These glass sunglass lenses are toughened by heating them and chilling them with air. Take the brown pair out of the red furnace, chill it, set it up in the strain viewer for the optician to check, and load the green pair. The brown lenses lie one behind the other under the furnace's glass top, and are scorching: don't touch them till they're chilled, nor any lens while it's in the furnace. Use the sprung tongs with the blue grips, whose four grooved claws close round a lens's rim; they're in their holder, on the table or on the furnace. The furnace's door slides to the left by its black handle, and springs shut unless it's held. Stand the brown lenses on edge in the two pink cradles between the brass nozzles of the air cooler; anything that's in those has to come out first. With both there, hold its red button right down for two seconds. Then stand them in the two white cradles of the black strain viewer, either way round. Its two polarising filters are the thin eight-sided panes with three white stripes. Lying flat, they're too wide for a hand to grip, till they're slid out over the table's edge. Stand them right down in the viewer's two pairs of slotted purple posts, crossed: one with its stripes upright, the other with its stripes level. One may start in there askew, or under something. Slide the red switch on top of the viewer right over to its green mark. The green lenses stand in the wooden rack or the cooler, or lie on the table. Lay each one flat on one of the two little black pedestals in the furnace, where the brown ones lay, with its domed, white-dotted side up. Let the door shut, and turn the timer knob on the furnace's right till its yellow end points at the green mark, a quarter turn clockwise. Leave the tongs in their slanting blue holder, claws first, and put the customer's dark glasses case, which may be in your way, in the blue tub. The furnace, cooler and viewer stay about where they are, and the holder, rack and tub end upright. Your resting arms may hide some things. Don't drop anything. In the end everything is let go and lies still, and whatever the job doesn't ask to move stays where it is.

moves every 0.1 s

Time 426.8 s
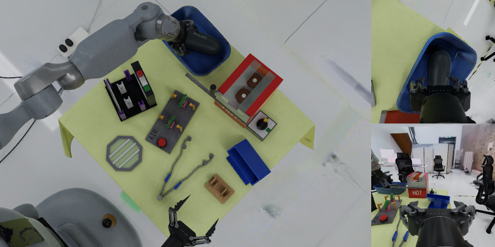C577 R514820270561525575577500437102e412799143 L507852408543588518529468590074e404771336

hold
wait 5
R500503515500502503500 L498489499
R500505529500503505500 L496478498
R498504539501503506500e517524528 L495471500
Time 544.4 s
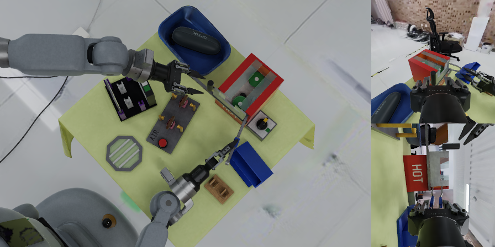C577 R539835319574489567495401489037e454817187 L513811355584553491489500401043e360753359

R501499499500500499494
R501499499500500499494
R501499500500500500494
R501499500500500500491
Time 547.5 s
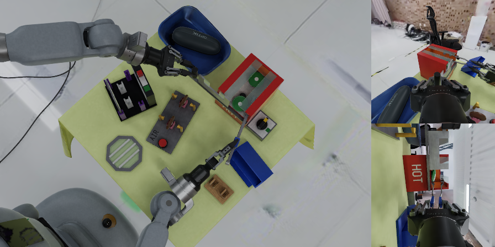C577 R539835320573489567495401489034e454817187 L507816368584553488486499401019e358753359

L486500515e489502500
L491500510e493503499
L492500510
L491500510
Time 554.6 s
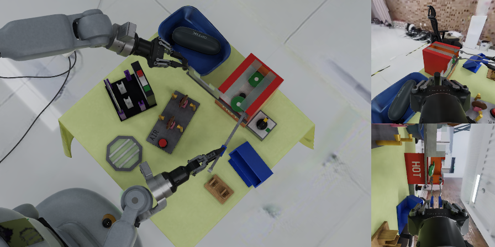C577 R527828311585502552501400503033e430820187 L500816374584553488486499401019e352753359

R494506487
R498506491
R499506491
R498507490
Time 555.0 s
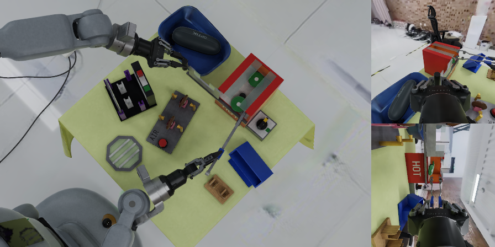C577 R526827308585502552501400503033e428819185 L500816374584553488486499401019e352753359

R497507489e489499494
R497507490e489498495
R498508492e500499493 Le500500500
R498507493
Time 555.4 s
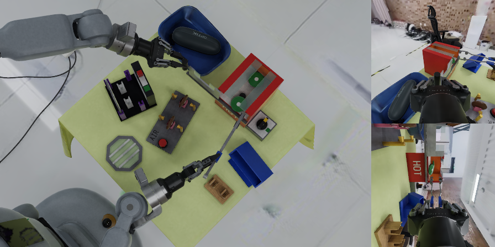C577 R524827306585502552501400503033e426819183 L500816374584553488486499401019e352753359

R499507493
R500507494
R501509495
R501508495
R501508495
R501509495
R501508495
R501508495
R501509495
R501509495
R501508495
R501508495
R501509495
R501509495
R501509495
R501508495
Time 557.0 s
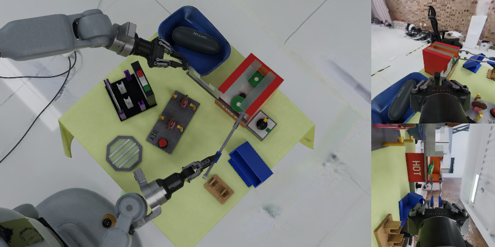C577 R524827306585502552501400502033e426819182 L500816374584553488486499401019e352753359

R502508495
R501507496
R501507496
R501506496
R501506497
R501506497
R501506497
R501506497
R501505497
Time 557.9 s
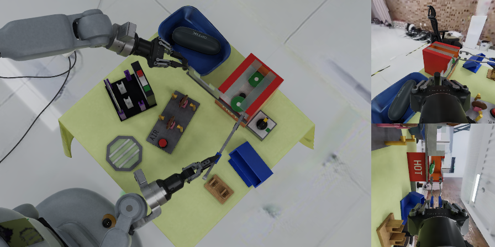C577 R524828305585503552501400503033e426819182 L500816374584553488486499401019e352753359

R501504497
R501503498
R501502498
R501502498
R501502498
R496501495503496504490
R491500492507492508490
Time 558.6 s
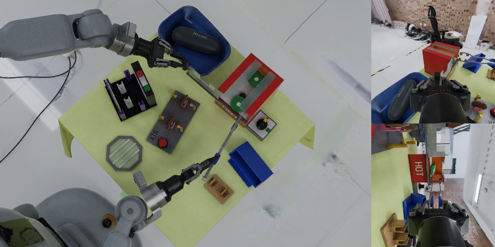C577 R522829305583505555506400500033e426818179 L500816374584553488486499401019e352753359

R493499493509491510490
R497500498510490511490
R499501500510489511490
R500502499509490511490e519494478
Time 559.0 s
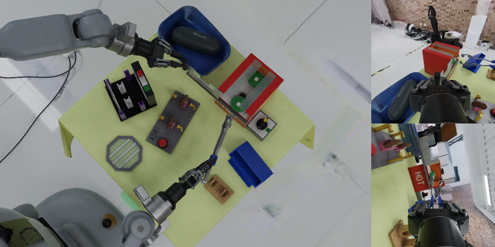C577 R520830304572510568525404488033e427816171 L500816374584553488486499401019e352753359

R500502500510490511490e524494478
R499500503510489510490
R500502502509490510490
R500504501509490511490
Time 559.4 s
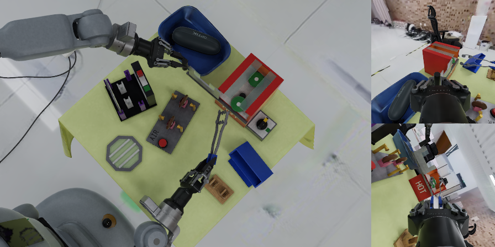C577 R519830306559509580543412478033e434814165 L500816374584553488486499401019e352753359

R499505500510491513490e514495489
R500505500509493514490e514496491
R499504501509494514490
R499503502509495514490
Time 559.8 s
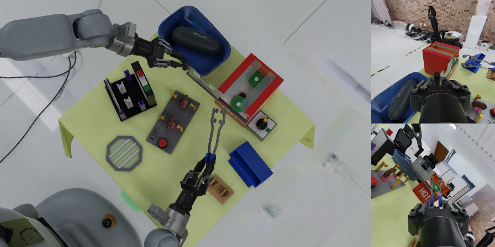C577 R518832307549509587562427472033e438813162 L500816374584553488486499401019e352753359

R500505501508498515490
R499504502507499516490
R497503503507500517490e498501503
R499503502507502517490e499501503
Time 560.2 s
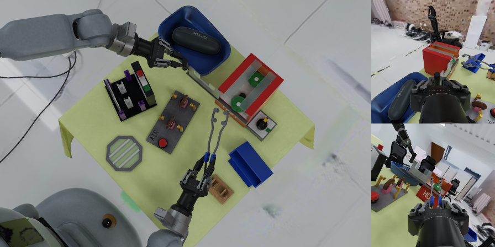C577 R518833307546510588578448465033e436814164 L500816374584553488486499401019e352753359

R498504503505503517490
R497504503504504518490
R498502503503505518490
R498503502503506518490e497502504
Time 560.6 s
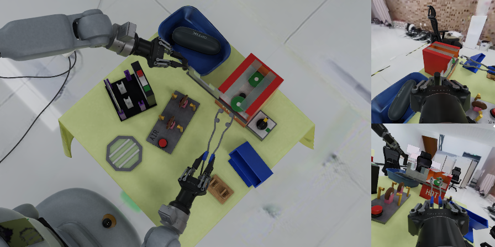C577 R517836308549519585586472457033e433815167 L500816374584553488486499401019e352753359

R497501503504506518490e500501503
R496502503503504516490
R497501503503505517490
R499501503503506518490
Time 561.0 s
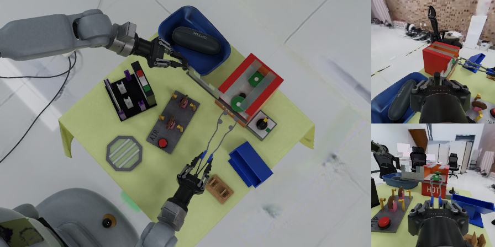C577 R516838309549528582586497450033e431816169 L500816374584553488486499401019e352753359

R499498503503503510490e504501502
R501497501e510499495
hold
hold
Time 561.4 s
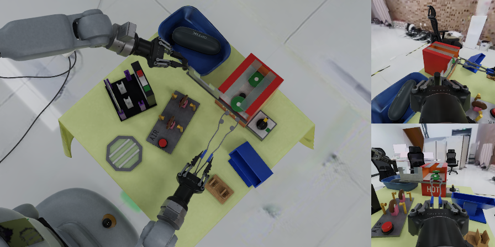C577 R516837309549529582585502448033e432816170 L500816374584553488486499401019e352753359

hold
hold
hold
hold
R500499500500500500514
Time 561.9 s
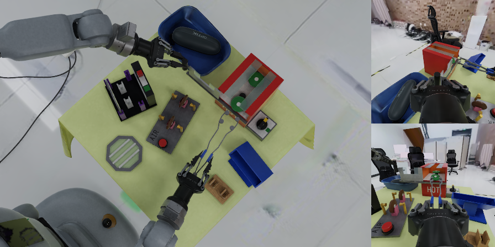C577 R516837309549529582586502448035e432816170 L500816374584553488486499401019e352753359

R500499500500500500508
R500500500
hold
hold
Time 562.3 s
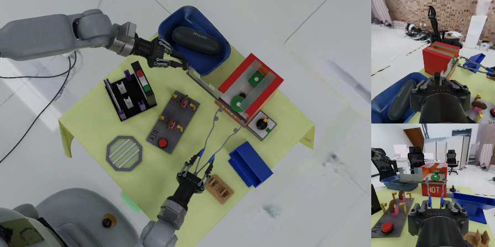C577 R516837309549529582586502448044e432816170 L500816374584553488486499401019e352753359

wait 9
R504503507502500498500
R508506513504500496500
R509508515503500498500e518501506
R508507514502500499500e523500505
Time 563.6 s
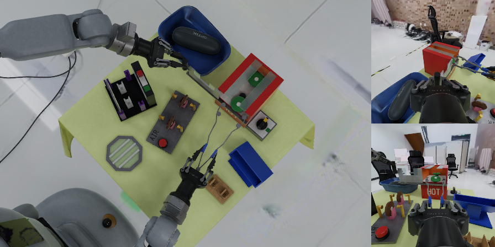C577 R519839314550524583586502448044e436817173 L500816374584553488486499401019e352753359

R510502514
R508502513
R505500508
R503501507e516498501
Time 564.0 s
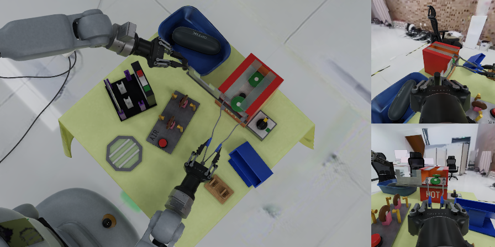C577 R522839318550523584586501448044e441817175 L500816374584553488486499401019e352753359

R504502507e518498500
R505500507
R504500506
R504502506
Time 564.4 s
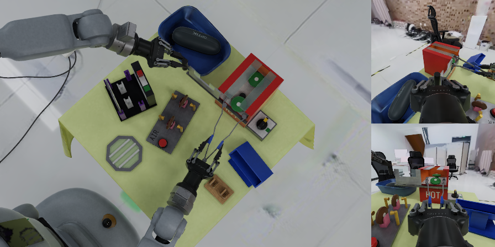C577 R523839321550523584586501449044e446817176 L500816374584553488486499401019e352753359

R504502507e512498503
R503501506e514498501
R502501502
hold
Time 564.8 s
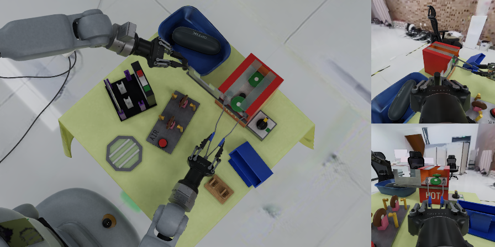C577 R524839323550523584586501449044e449816177 L500816374584553488486499401019e352753359

hold
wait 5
R500501500500500500491
R500502500500500500491
R500502500500500500491
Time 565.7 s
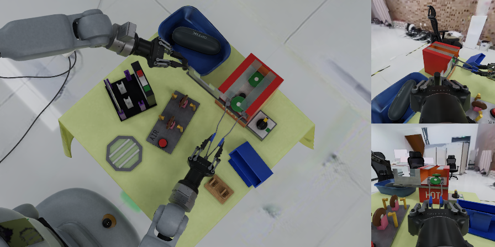C577 R524840322550523583586501448039e449816177 L500816374584553488486499401019e352753359

R500501500500500500493
R500500500500500500492e508498497
R500500501500500500493e509497497
R500500501499500500492
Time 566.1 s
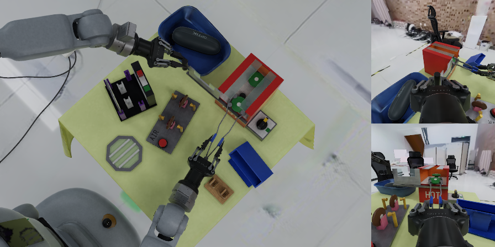C577 R525840322550523583585501448036e451816176 L500816374584553488486499401019e352753359

R499500501499500500492
R499501500500500500490
R500501500
R500500501
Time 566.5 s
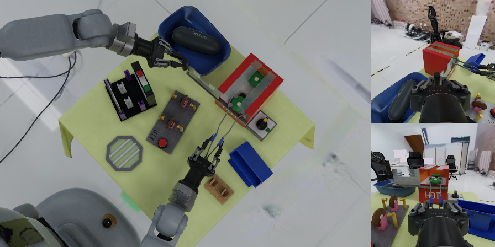C577 R525840322551523583585501448035e451816176 L500816374584553488486499401019e352753359

Re507498498
Re506498498
hold
hold
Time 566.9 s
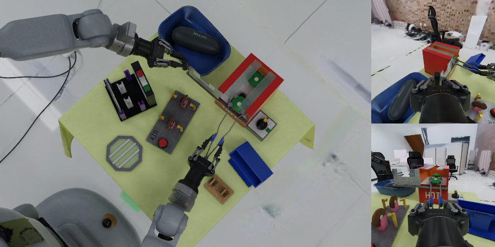C577 R525840323550523583585501448035e453815176 L500816374584553488486499401019e352753359

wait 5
R499494501498501501490
R498488502497502502490
R496483504495504504490
R495481506493506505490
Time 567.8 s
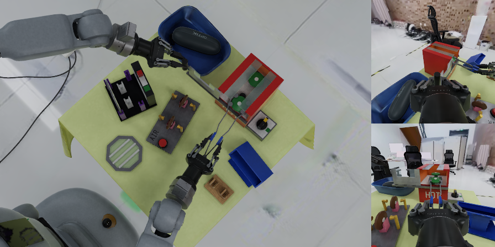C577 R524837323553531579583500444035e453816178 L500816374584553488486499401019e352753359

R494478510493507505490
R494478511494507505490e506502525
R496482513496505504490e513500522
R499487512497503501490
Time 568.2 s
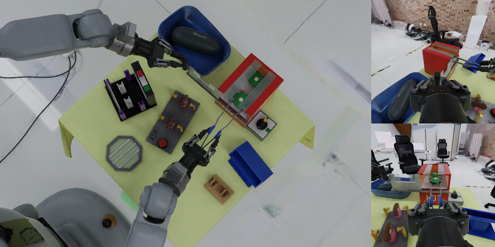C577 R522831327557541571578500437035e454817187 L500816374584553488486499401019e352753359

R499494509498503502490
R498497508498503502490e513497511
R500497505e521494503
R502497505
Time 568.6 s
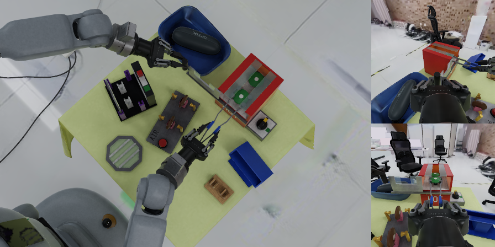C577 R522830330558544568576500435035e458816191 L500816374584553488486499401019e352753359

R503500505499501500490
R503502506499502501490
R501501505e520493503
Re520493498
